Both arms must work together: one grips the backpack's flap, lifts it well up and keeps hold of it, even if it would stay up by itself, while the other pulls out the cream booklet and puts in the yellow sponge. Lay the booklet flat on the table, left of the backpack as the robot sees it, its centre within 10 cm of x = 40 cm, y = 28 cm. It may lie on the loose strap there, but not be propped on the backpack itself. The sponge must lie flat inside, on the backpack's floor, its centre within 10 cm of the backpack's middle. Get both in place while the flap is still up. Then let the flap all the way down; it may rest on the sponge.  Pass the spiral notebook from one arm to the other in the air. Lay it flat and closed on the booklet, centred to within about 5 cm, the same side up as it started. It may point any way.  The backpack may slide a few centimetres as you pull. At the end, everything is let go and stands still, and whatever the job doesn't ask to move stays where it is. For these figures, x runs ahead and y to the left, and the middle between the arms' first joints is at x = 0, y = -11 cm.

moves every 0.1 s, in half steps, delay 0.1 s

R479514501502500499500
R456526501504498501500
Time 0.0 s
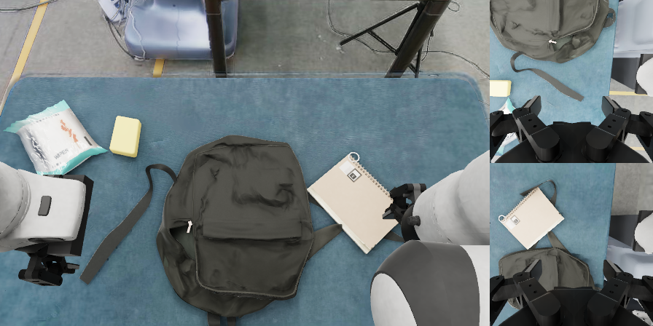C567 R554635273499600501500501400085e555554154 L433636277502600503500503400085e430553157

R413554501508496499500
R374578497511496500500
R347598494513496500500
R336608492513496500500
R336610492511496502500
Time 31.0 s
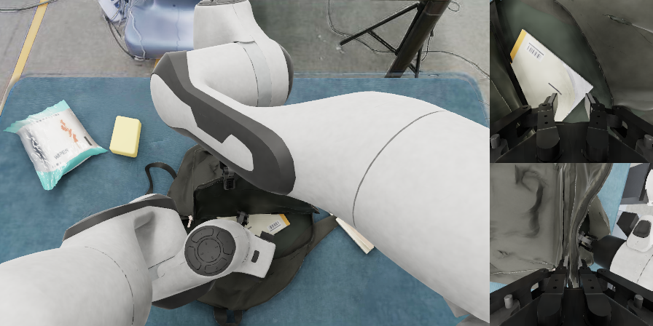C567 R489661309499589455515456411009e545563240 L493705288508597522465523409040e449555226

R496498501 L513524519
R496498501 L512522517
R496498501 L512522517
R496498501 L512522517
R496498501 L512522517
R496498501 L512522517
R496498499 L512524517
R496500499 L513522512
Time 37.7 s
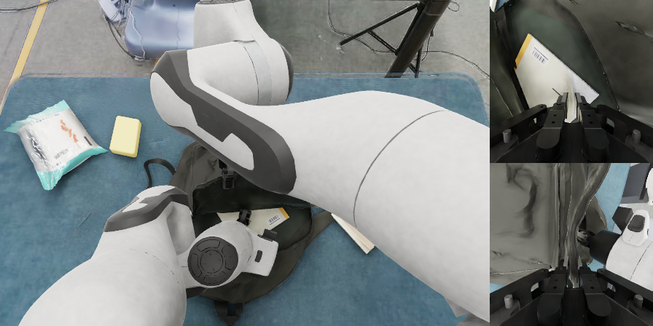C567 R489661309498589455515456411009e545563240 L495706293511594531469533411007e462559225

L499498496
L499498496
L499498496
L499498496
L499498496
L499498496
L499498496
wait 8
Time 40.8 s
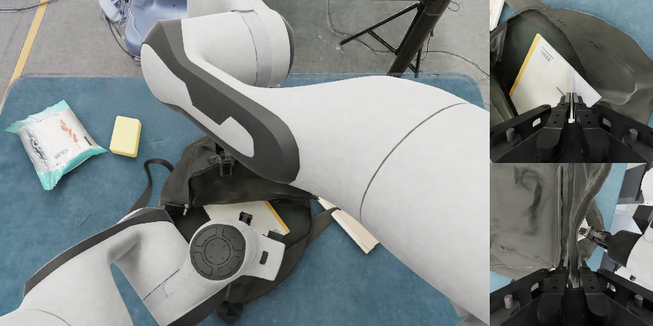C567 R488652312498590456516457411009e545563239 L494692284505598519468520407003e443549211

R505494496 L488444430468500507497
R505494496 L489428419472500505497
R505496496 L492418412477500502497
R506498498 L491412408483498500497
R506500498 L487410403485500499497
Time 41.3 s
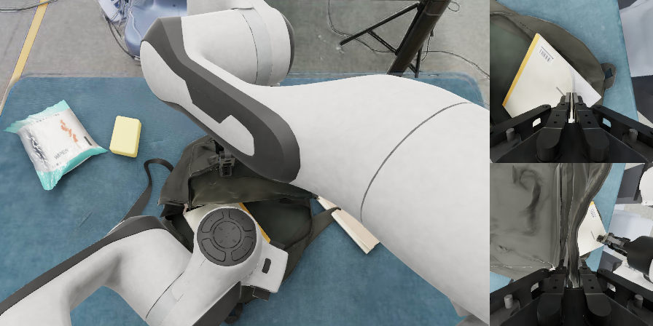C567 R488651312498590455516456411009e545563239 L490682269497600500467499406003e434546199

R506500498 L463410420487500498497
R506500498 L445410439488498496497
R506500498 L422408464490498495497
R506500498 L405408482489498493497
R506500498 L395410496491498493497
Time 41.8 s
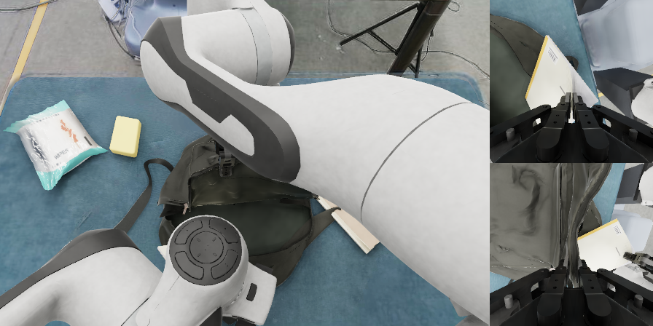C567 R488651312498589455516456412009e545563239 L481666255492599489467487407003e419547181

R506500498 L389410505494498494497
R504500499 L408426509497498497497
L426440513
L459462516
L479478520
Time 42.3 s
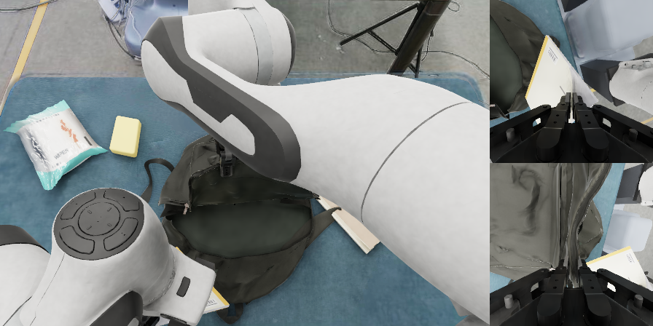C567 R488651312498589455516456412009e545563239 L463652252494598482468481407003e408553166

L493488522
L495494523
L495494523
L495494523
L496494525
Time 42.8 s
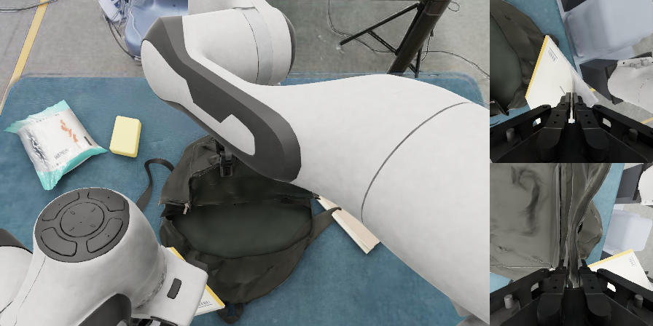C567 R488651312498589455515456411009e545563239 L462651252494598483468482407003e407554164

L496494525
L496494525
L496494525
L496494525
L497494522
L498496520
L501500515
L502502512
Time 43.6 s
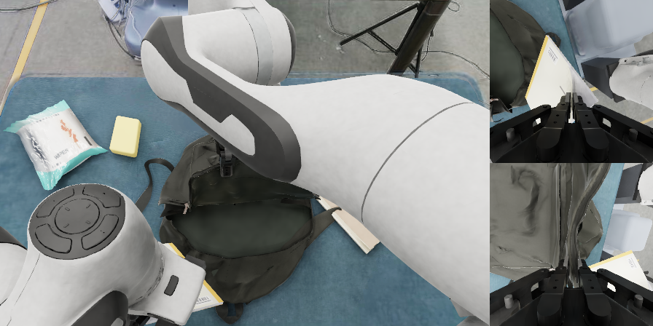C567 R488651312498589455515456412009e545563239 L461650254494599484468483407003e407554164

L501504510
L501504510
L501504510
L501504510
L501504510
L501504508
L502504506
L501504504
hold
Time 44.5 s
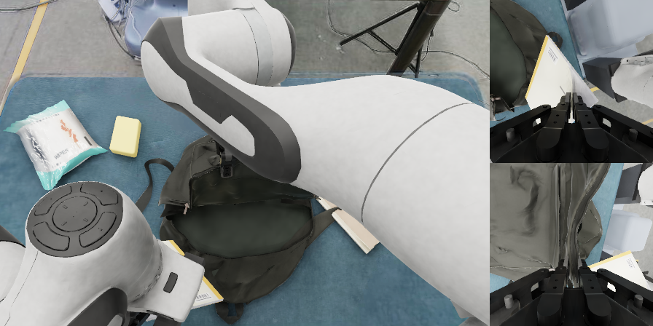C567 R488651311498589455515456412009e545563239 L461650255494599485468484407003e407554164

hold
hold
hold
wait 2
L474496498
L446494498
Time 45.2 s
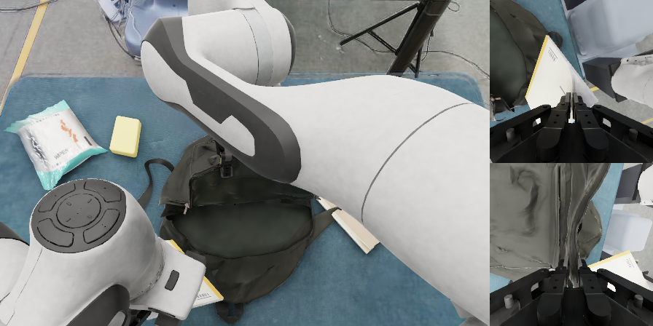C567 R488651311498589455515456412009e545563239 L461650255494599484468483407003e408554164

L397490498
L358486494
L336484509501504496497
L330486521504510492497
L339494543507514491497
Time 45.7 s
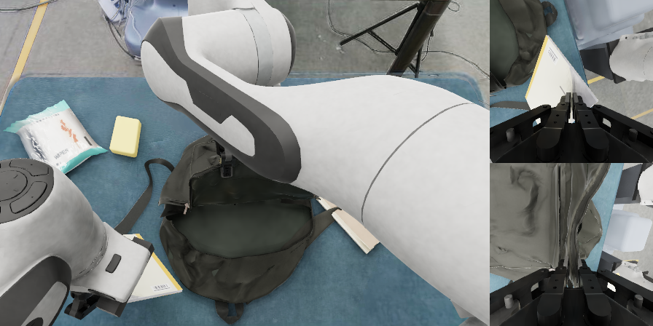C567 R488651311498589455515456412009e545563239 L439650260492598483467481408003e408555162

L351500565508518493497
L363516580510522492497
L366532589509524495497
L378564576504518499497
L392588561500514500497
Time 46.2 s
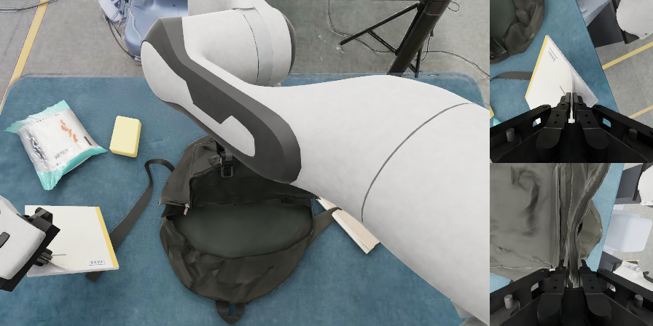C567 R488651312498589455515456411009e545563239 L409651273496600492454491412003e408554163

L419616528499508503497
L440636504
L460646482
L474654469
L486650465
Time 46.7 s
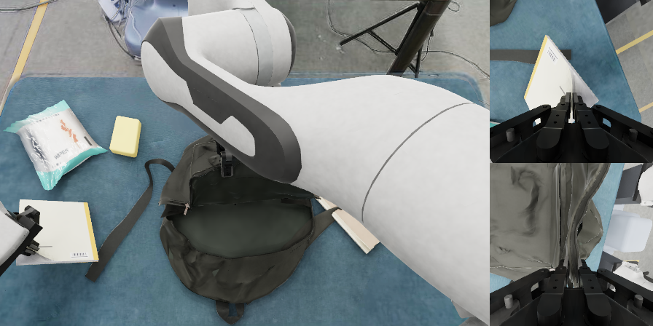C567 R489651312498589455515456411009e545562239 L392673277495600493450491414003e411549182

L490644465499500498497
L499624473
L509606482
L514582491
L516566497
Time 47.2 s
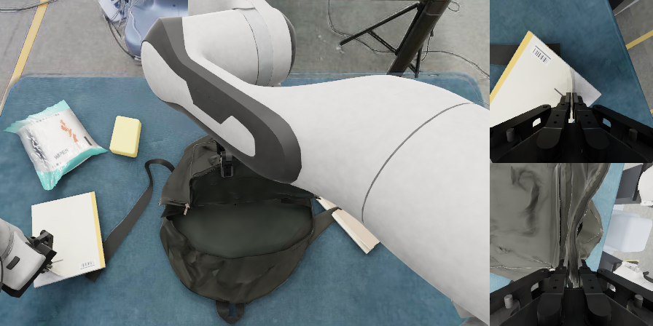C567 R489651312498589455515456411009e545562239 L387696272495600493449492414003e418547204

L518556496
L518552498
L520538497
L518524496
L514512497
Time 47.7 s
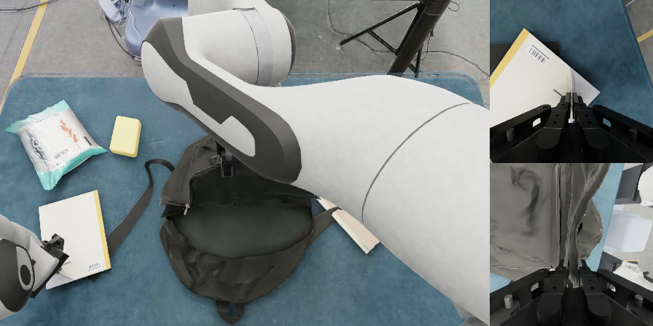C567 R489651312498589455515456411009e545562239 L388705272494600492449490415003e426550219

L513504500502494495497
L515500501502494495539
L515500501502494495539
L517502500502494495539
L519502500502494495528
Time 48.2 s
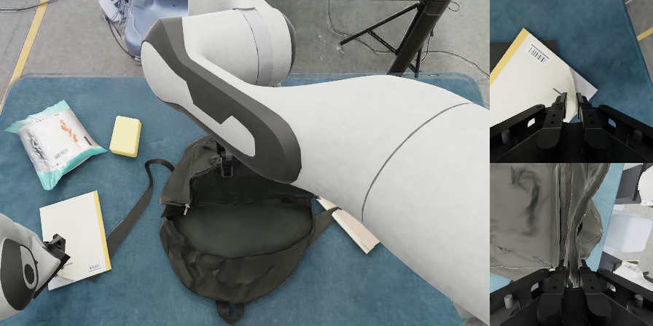C567 R489651312498589455515456411009e545562239 L387706272493599492449490415020e427551222

L519502500502494495516
L519502500502494495500
L519502500502494495500
L519502500502496495500
L519502500502496495500
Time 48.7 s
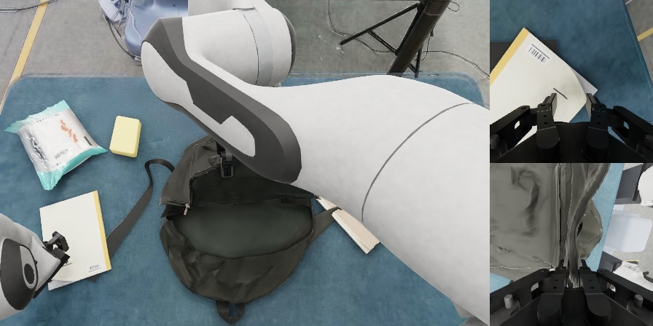C567 R489651312498589455515456411009e545562239 L387706272494599492449490415042e427551222

L519502500502494495500
L519502500502494495500
L519502500502494495500
L519502500502494495500
L519502500502494495500
L519502500503494497500
L516500498
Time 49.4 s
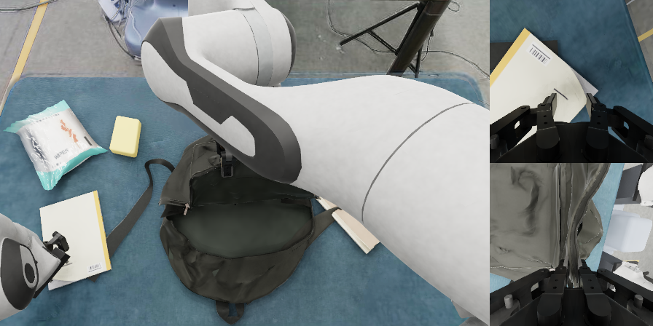C567 R489651312498589455515456411009e545562239 L388706272494600492449490414042e427551222

L514500497
L511500496
L511500496
L511500496
L511500496
L511500496
L511500496
L511500496
L512500498
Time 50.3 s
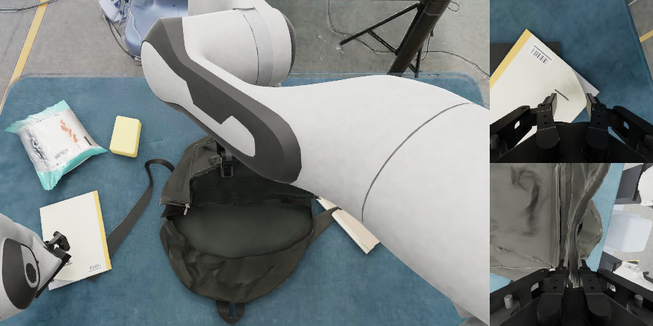C567 R489651312498589455515456411009e545562239 L388706272494600492450491414042e427551222

L511498500
L509498501
L508496504
L508496504
L508496504
L508496504
L508496504
L507496502
L507496502
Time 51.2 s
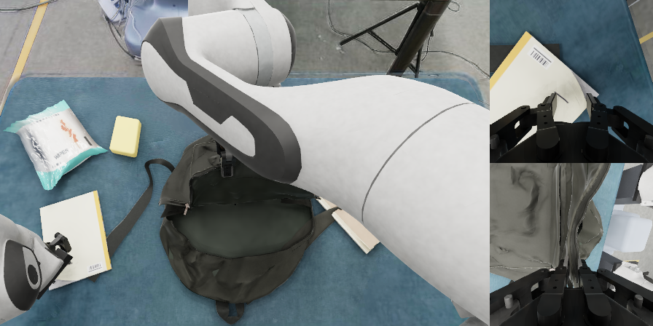C567 R489651312498589455515456411009e545562239 L389706271495600493450491414042e427551222

L505496502
L504498501
L504498501
L504498501
L504498501
L505476502
L506452504
L508426512
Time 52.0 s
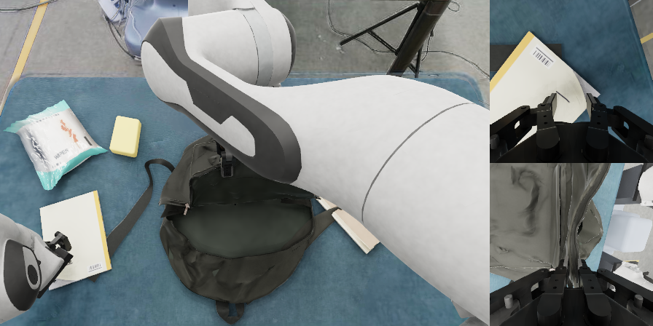C567 R489651312498589455515456411009e545562239 L389705272494600493451491413042e426550219

L515408518500500494500
L518414540504480492507
L515426561504462494507
L514450595504438499518
L518472623501422502512
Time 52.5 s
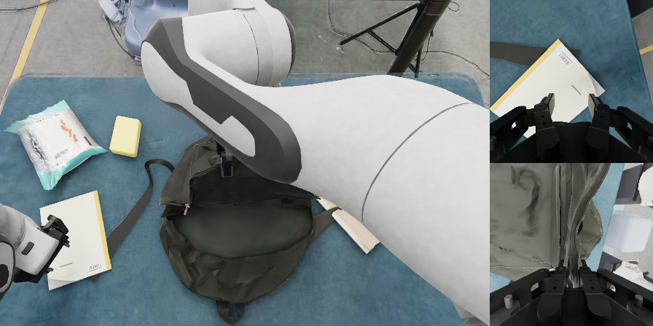C567 R489651312498589455515456411009e545562239 L394692279499600496462496407049e418547205

L524490648498410507522
L519504663493406511512
L513520669490404514523
L508528673490402514513
L508534673486402515514
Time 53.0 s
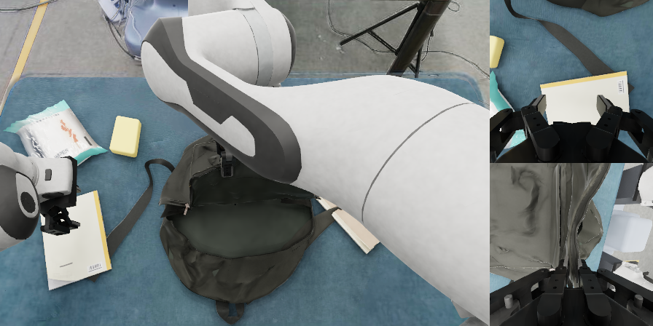C567 R489651312498589455515456411009e545562239 L404686306506600503523502403077e429550218

L508536675483400517500
L511540676480400515500
L514544679478400516500
L514550679478402516500
L512556680477402514500
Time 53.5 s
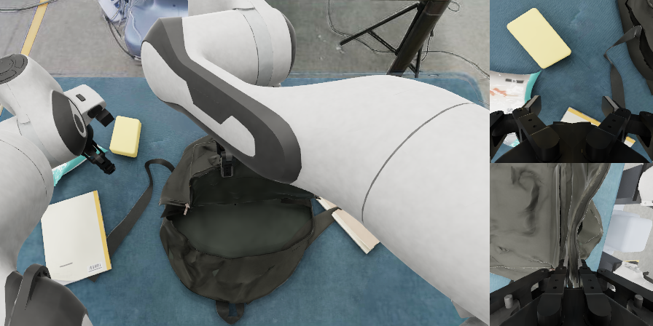C567 R489651312498589455515456411009e545562239 L412688336502600498579498439085e446564242

L506558668479412514500
L502556652481420511500
L495552618484440510500
L491544590486456507500
L488534555489476506500
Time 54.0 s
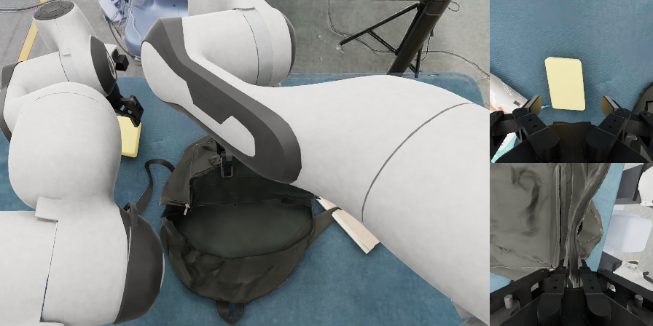C567 R489651312498589455515456411009e545562239 L417693362501599490599498489085e450587261

L485524531491490503500
L486518515494496502500
L487516507
L488516502
L487516500494500502500
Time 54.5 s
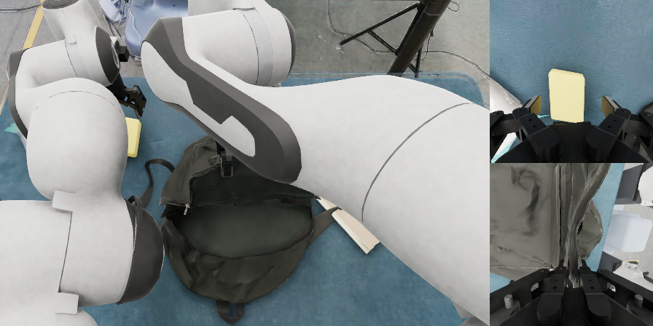C567 R489651312498589455515456411009e545562239 L417695368500599488600499497085e448594265

L487516500494500502500
L487516500494500502500
L487516500494500502500
L487516500494500502500
L488516502
L489514504
L492510503
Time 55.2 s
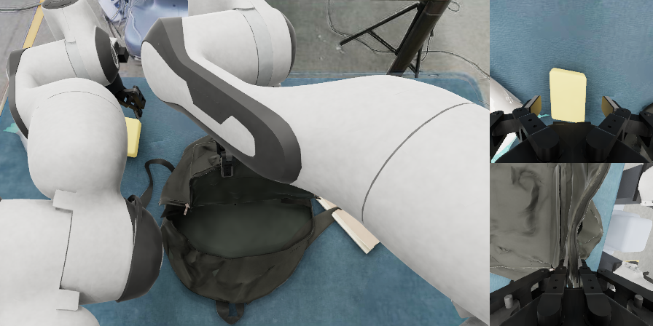C567 R489651312498589455515456411009e545562239 L416696367500599486600499497085e448595266

L496504501
hold
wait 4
L496520501500502500500
L495540504
L496552506
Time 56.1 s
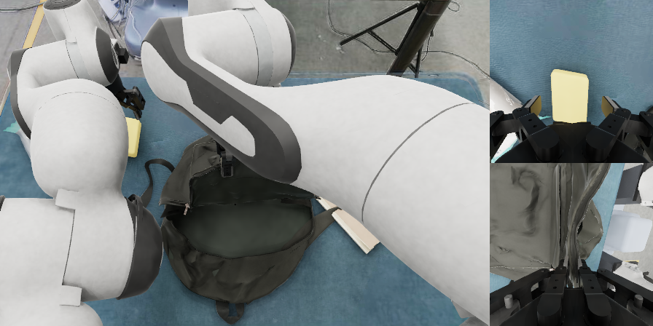C567 R489651312498589455515456411009e545562239 L415697367500599486600500497085e447597267

L497560510
L498558513
L500554513
L500548513
L502544512
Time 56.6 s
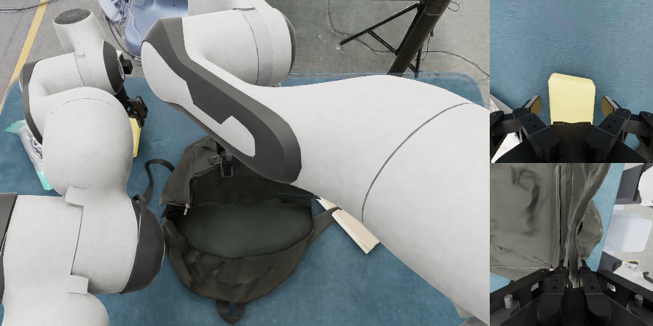C567 R489651312498589455515456411009e545562239 L414707367499599484600500497085e446602269

L502530512
L502518512
L502506512
L502502512
L503500509
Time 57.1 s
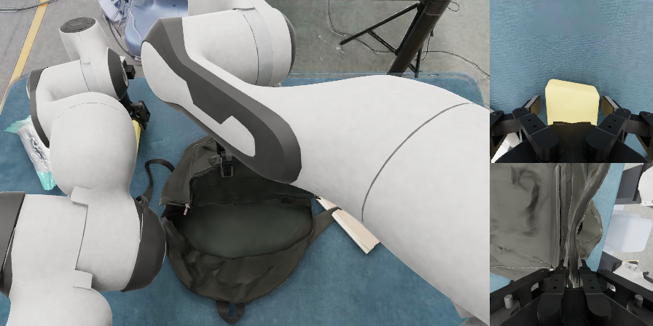C567 R489651312498589455515456411009e545562239 L414712367499599484600500497085e446605269

L503502508
L502502506
L502502506
L502502506
L502502506
L501504504
L501504504
L501504504
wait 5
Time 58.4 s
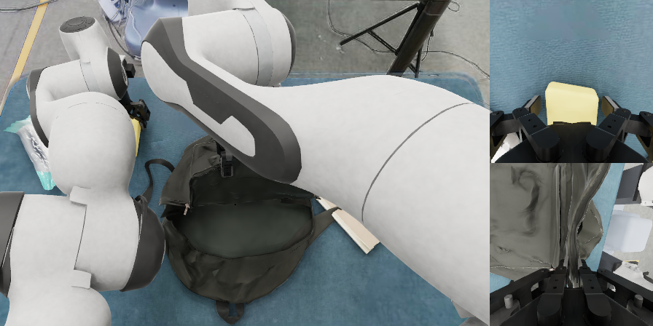C567 R489651312498589455515456411009e545562239 L415712368499599485600500497085e446605270

hold
hold
hold
hold
L499498498500504500488
L499496498500504500488
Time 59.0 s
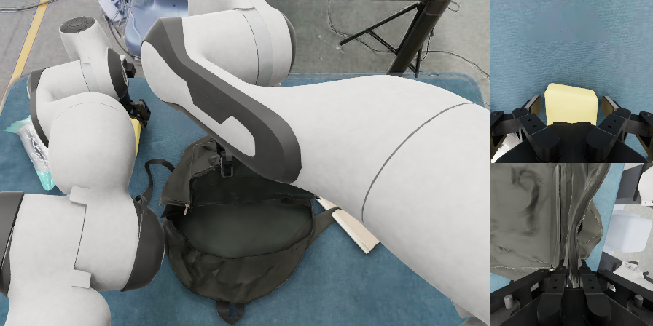C567 R489651312498589455515456411009e545562239 L415712369500599486600500497085e446605270

L499494498500502500479
L501492497498502501490
L501490497498500501482
L501490496498500501491
L501490496498500501460
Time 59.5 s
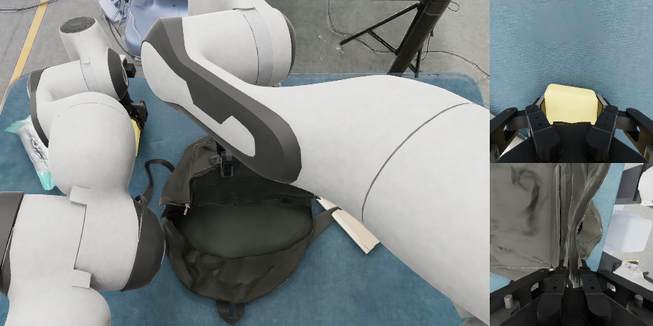C567 R489651312498589455515456411009e545562239 L415712369499599486600500496060e446605270

L501492496498500501460
L502492495498500501460
L502492495498500501460
L502492495
L502492495
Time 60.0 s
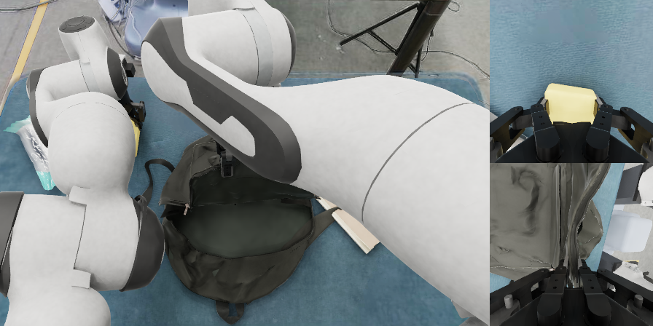C567 R489651312498589455515456411009e545562239 L414711369499599486600500496054e446605269

L502492495
L502492495
L502492495
L502492495
L502490495
L511470494
L518448496
L519416493
L515390488
L513390470499510503490
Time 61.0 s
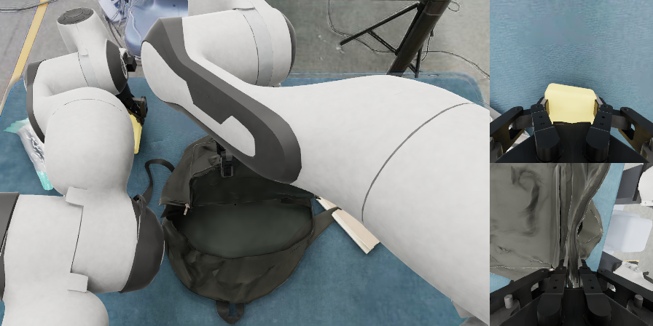C567 R489651312498589455515456411009e545562239 L417705370501599487600498495054e446602268

L514402450499518503490
L525428415502548499490
L536448384504576499490
L548462354505600496490
L560468331506610494490
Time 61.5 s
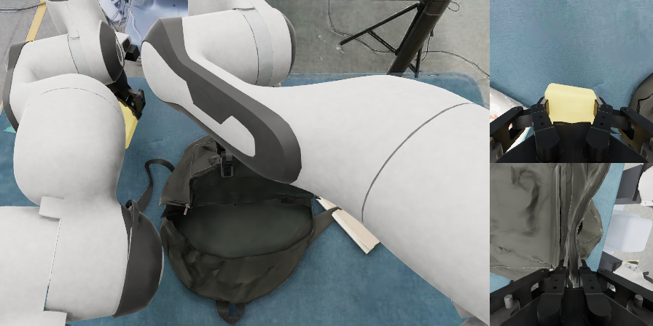C567 R489651312498589455515456411009e545562239 L422689364498599489595498469054e450586260

L568470317507616491490
L570468312509618488490
L572470312509620488490
L573470314511622488490
L573474320509622488490
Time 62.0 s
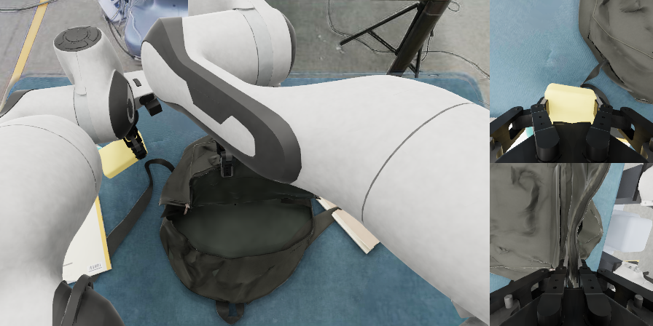C567 R489651312498589455515456411009e545563239 L433684337496600495549498413054e450563238

L574478324507622489490
L573484328505622490490
L573488333504622492490
L572492335504622494490
L571496340504622494490
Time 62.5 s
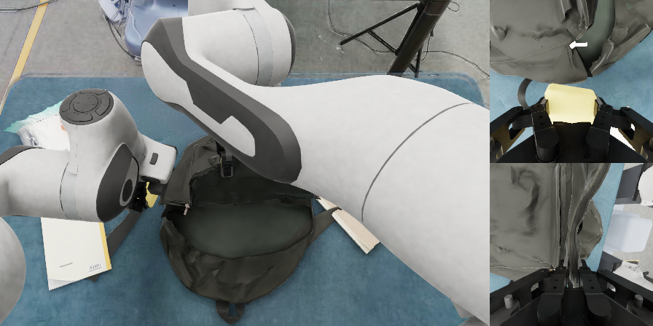C567 R488651312498589455515456411009e545563239 L445681308498600497474497404054e435549215

L576498346506622492490
L583502350504624492490
R501494502 L594506368504614492490
R501490502 L596512382502606495490
R501490504 L609522405501584496490
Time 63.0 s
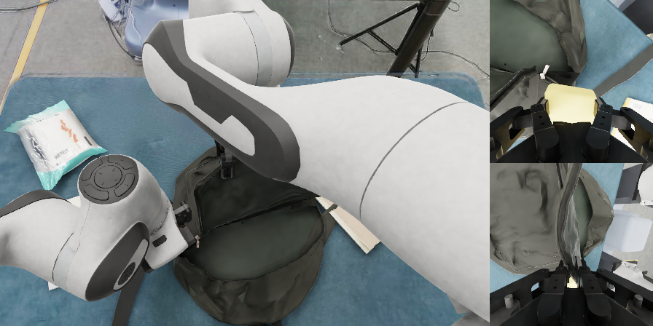C567 R488653311498589454515455412008e545563240 L458681284499600499415499448054e423546200

R502488506 L622534417499564496490
R501486508 L638544439497550499490
R501484508 L647552455494544500490
R501484508 L633564479492536501490
R488480513506504506492 L624574497492532503490
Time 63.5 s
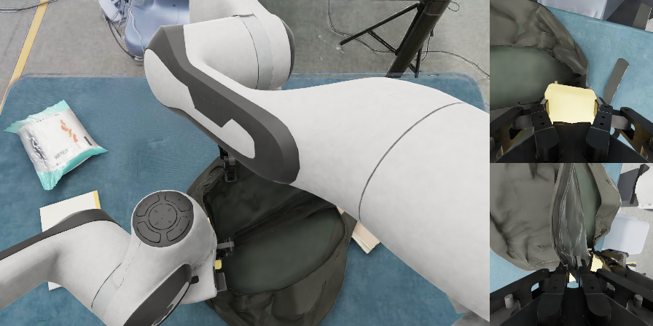C567 R491654310502588453515453413008e545563240 L477682274502600499402501482054e425546200

R469472515508506510492 L599582516492524503490
R454466514508506512492 L581586527492518503490
R443460513509508514492 L566580538497514503490
R436458512510508516492 L558574545501512502490
R432456511508508516492 L553570549503510503490
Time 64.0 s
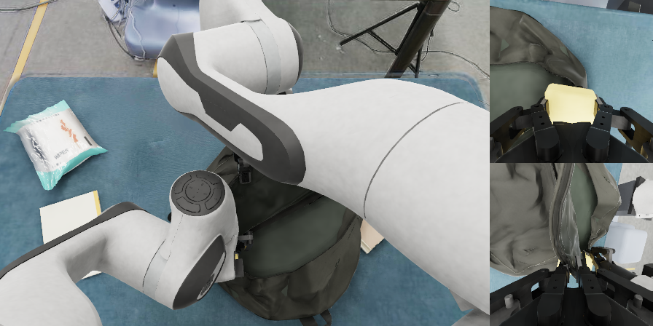C567 R497657310506588453515452413008e546563240 L484690279502600492400501491054e441548210

R431456509508508516492 L550570552505508502490
R428454506506508517492 L547572545514506504490
R427454502504508518492 L545578539522506503490
R427452498504508518492 L545586531529506505490
R424452495502508518492 L542592523531506504490
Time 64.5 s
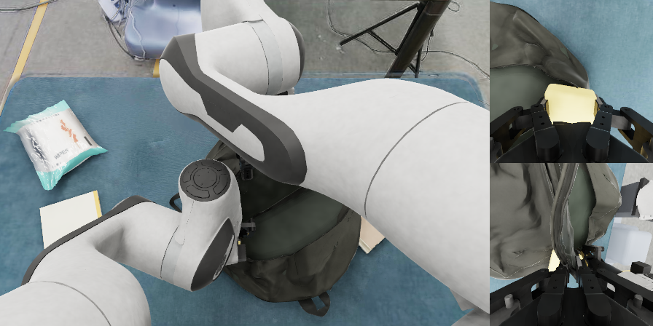C567 R498657312507589455514455412008e546563240 L485695287502600496400501492055e448550215

R423450493502506518492 L540598518532504506490
R420450490500506519492 L500500500500500500490
R422450489500506519492 L500500500500500500490
R422450489500506519492 L497490497
R426454488500506517492 L500494494
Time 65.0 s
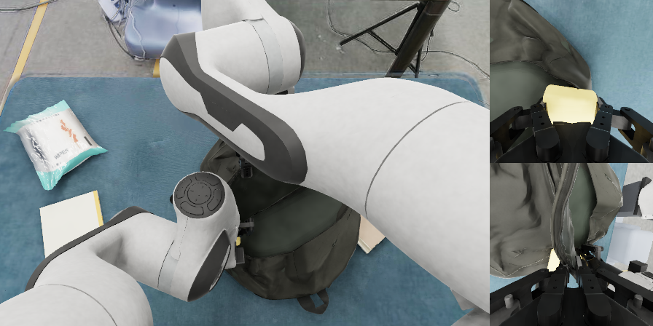C567 R497657313506590456514456411008e546563240 L485696290504600503400504491055e449551215

R434458487500506517492 L507496489
R440460487499508515492 L511498490
R443462488499508515492 L513498489
R443462488499508515492 L512498487
R443462488499506515492 L511496488
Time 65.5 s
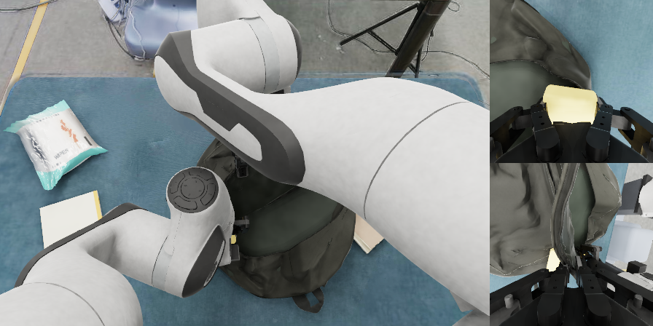C567 R496656313505590456515456411008e546563240 L483695290503600502400504491055e447550215

R443462488499506515492 L511494488
R445464488498506513492 L511494488
R445464488498506513492 L510494486
R447464487498506513492 L510494486
R447466487498506513492 L510494486
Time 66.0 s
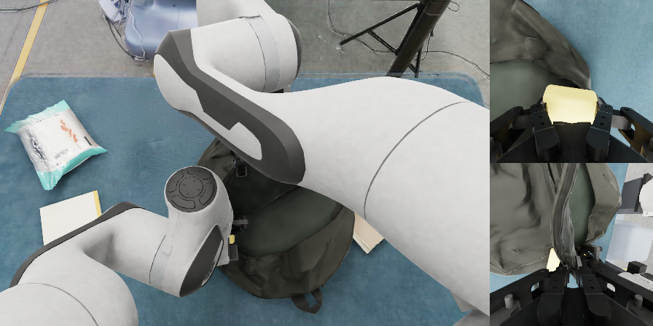C567 R495655313504590456515456411008e546563240 L482694290503600502400503492055e447550215

R449466486498506513492 L510494486
R449466488498506513492 L512496487
R449468488498506513492 L514496487
R451468487498506511492 L514496487
R451468487498506511492 L514496487
R451468487498506511492 L504494486
R451468487498506511492 L491492486
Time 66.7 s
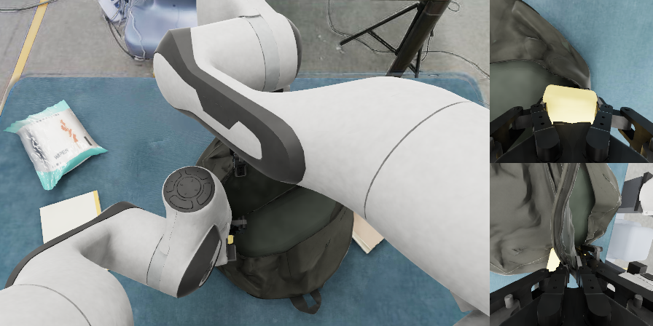C567 R495655313504590456514456411008e546563240 L481694290503600502400503492055e446550214

R451468487498506511492 L480490486
R453470487498504511492 L473488484
R458470489500504511492 L467488484
R464474489499504509492 L463488485
R470476492498502507492 L461488486
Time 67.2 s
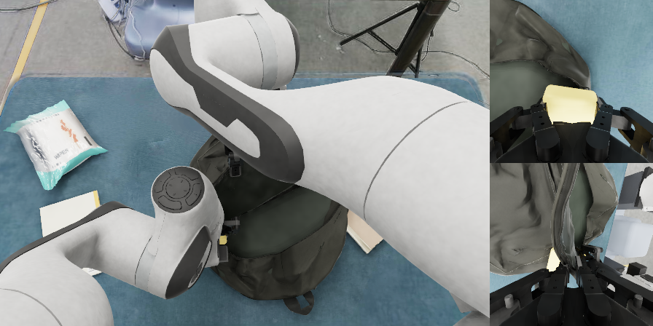C567 R492654313501590456515456411008e545563240 L477692289503600502400503493055e443549213

R478478491 L459488487
R483480493 L455490486
R489482493 L453490487
R494486494 L449490486
R501488496 L446490485
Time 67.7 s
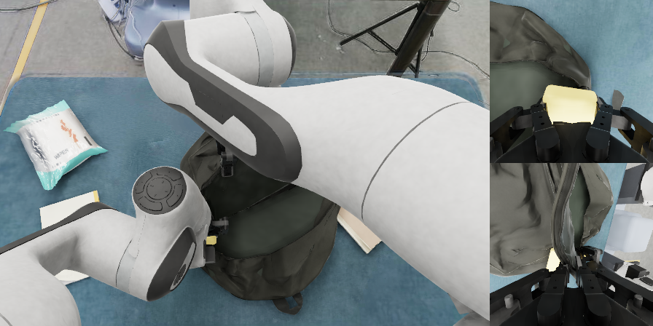C567 R488653312498590456515456411008e545563240 L472690289503600503400503493055e438548211

R505490496 L443490484
R510490499 L443492482
R513490500 L443490477
R515492499 L442490474
R515492499 L449484458
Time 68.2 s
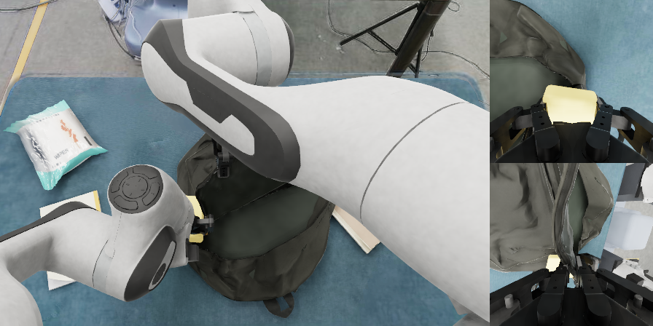C567 R487652312496589455516456411008e545563240 L464688289503600504400503492055e432547208

R515492499 L459478449
R515492499 L471470436
R516492498 L481462428
R516494497 L491458425
R516494497 L496456423
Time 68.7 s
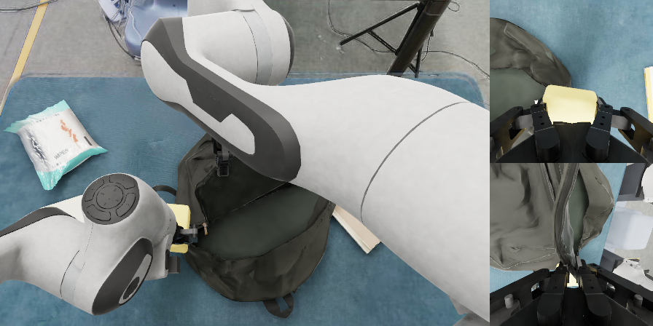C567 R487652312496590456516457411008e545563240 L458685283502600502400502494055e424546201

R516496497 L498456427
R515496495 L497460431
R517496494 L495470451
R517498494 L495480468
R517498494 L494490483
